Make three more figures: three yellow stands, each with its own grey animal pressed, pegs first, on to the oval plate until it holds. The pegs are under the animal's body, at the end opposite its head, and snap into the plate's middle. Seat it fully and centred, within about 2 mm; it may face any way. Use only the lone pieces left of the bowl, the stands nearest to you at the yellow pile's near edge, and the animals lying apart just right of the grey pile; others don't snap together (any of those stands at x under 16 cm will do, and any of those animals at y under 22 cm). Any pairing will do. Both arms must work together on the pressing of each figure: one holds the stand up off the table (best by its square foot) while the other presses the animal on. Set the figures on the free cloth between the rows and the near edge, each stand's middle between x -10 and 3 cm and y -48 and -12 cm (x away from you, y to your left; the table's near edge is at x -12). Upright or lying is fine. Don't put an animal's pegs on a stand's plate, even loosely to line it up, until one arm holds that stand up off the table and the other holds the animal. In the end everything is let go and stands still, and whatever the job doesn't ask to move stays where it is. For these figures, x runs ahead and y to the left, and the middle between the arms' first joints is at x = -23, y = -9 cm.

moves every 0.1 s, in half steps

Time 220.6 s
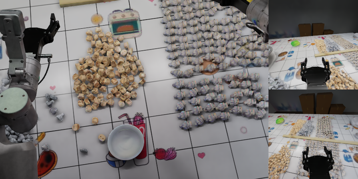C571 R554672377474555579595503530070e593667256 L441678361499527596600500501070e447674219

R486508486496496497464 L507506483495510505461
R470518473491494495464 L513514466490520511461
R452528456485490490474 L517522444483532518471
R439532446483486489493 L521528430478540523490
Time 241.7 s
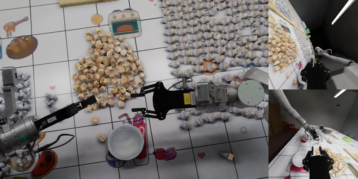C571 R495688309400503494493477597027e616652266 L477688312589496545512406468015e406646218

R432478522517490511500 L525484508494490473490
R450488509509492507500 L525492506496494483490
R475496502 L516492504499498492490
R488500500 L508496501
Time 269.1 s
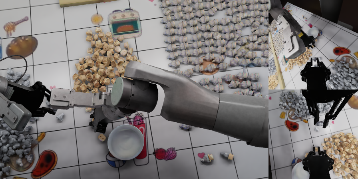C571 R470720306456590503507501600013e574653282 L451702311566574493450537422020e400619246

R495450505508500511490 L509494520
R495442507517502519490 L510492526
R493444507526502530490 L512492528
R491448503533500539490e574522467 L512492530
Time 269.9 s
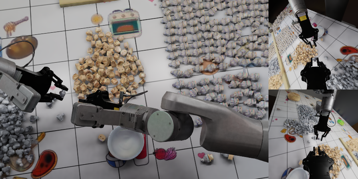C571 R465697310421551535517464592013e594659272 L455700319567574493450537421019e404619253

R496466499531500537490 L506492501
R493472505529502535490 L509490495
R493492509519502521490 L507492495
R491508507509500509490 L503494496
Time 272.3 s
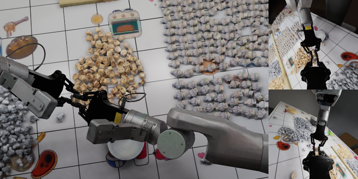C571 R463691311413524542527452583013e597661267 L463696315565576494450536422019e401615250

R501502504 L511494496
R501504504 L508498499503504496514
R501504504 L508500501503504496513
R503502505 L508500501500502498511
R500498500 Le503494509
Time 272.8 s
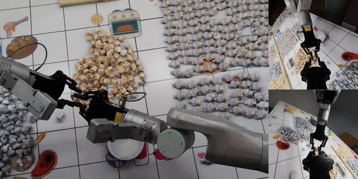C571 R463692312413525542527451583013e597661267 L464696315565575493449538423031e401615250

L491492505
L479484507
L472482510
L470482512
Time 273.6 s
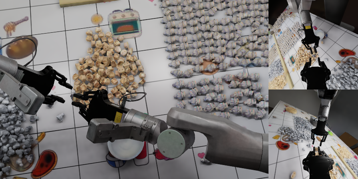C571 R463692312413525542527451583013e598661267 L459692316565576493449537423031e401613250

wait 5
R526506488496500497490
R550512475495500495490
R583526462491500493490
R600532452489500490490
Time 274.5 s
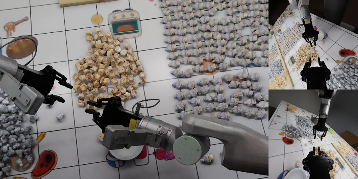C571 R474694306414529541525454585013e607658264 L459692316565575493449537423031e401613250

R613536448487500490490
R613536446487500490490
R615536447490500488490
R615534447490500488490
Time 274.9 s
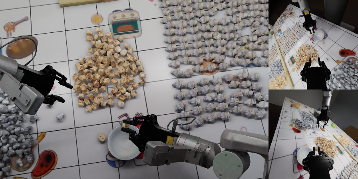C571 R495700296416537539522459588013e624650257 L459692316565575493449537423031e401613250

R615534447487500490490
R616536445487500490490
R611538448490500488490
R607540449490500488490
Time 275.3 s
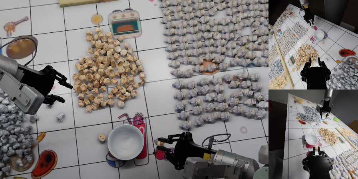C571 R516706286418545535520464591013e637637250 L459692316565575493449537423031e401613250

R585542460491500493490e535454471
R568548468495500495490e520474475
R543546480
R528542488
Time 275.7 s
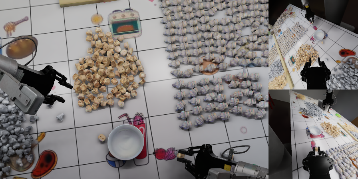C571 R527714281419548534519467592013e641632246 L459692316565575493449537423031e401613250

R511528496
R503518496
R500508500
hold
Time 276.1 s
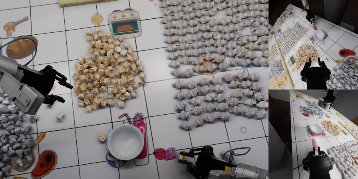C571 R528717280419548534519467592013e641633246 L459692316565575493449537423031e401613250

hold
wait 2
R500500500500500500516
R500500500500500500516
R500500500500500500513
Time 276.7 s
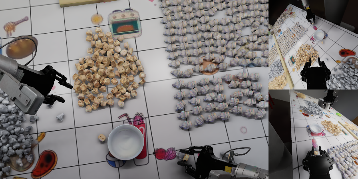C571 R528717280419548534519467592026e641633246 L459692316565575493449537423031e401613250

hold
hold
hold
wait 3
R504486499
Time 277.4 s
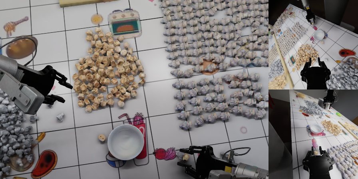C571 R528716280419548534519467592027e641632246 L459692316565575493449537423031e401613250

R507472495
R521456497
R530446500
R551448512
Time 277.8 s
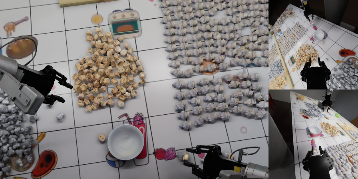C571 R532708279419548534519467593027e645624246 L459692316565575493449537423031e401613250

R566454516
R580462522
R585464525
R587466527
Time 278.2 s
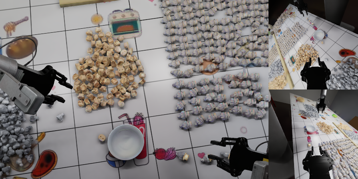C571 R547700283418547534519468593027e649608245 L459692316565575493449537423031e401613250

R587466527
R573474525
R560478521
R532488513
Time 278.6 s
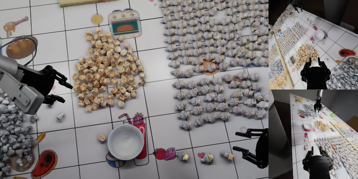C571 R559695287419548534519467593027e650597244 L459692316565575493449537423031e401613250

R515496506
hold
hold
hold
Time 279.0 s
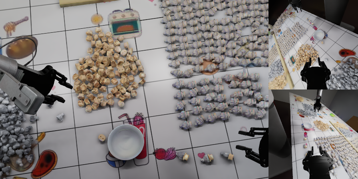C571 R560694287419548534519467592027e650595244 L459692316565575493449537423031e401613250

hold
hold
hold
hold
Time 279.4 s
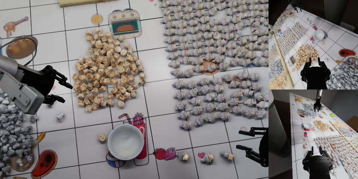C571 R560694287419548534519467592027e650595244 L459692316565575493449537423031e401613250

hold
hold
hold
hold
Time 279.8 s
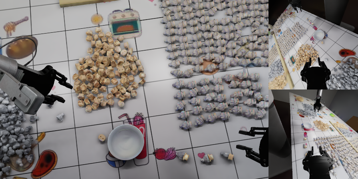C571 R560694287419548534519467592027e650595244 L459692316565575493449537423031e401613250

done
